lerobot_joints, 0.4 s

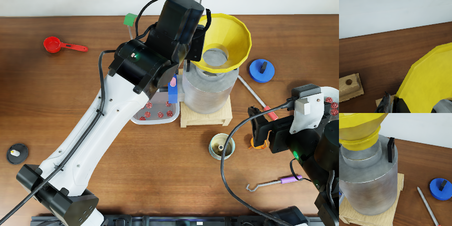R joints 15 40 57 -43 -1 0, 248 -180 348, 87 25 -43, 27 -96 -1, 95. L joints -36 100 111 -48 -14 -15, 424 1 363, 75 -25 -61, -24 -97 9, 7. Camera 30 33 898, 35 1 -94, 1 -100 -1
{"right_j1.pos": 14.6, "right_j2.pos": 40.1, "right_j3.pos": 57.3, "right_j4.pos": -42.8, "right_j5.pos": -1.1, "right_j6.pos": 0.4, "right_grip.pos": 99, "left_j1.pos": -35.9, "left_j2.pos": 100.5, "left_j3.pos": 111.0, "left_j4.pos": -48.5, "left_j5.pos": -13.8, "left_j6.pos": -15.4, "left_grip.pos": 7}

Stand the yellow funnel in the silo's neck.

{"right_j1.pos": 15.0, "right_j2.pos": 40.3, "right_j3.pos": 57.7, "right_j4.pos": -42.9, "right_j5.pos": -0.7, "right_j6.pos": 0.4, "right_grip.pos": 100, "left_j1.pos": -37.9, "left_j2.pos": 100.7, "left_j3.pos": 110.1, "left_j4.pos": -49.7, "left_j5.pos": -19.4, "left_j6.pos": -18.3, "left_grip.pos": 0}
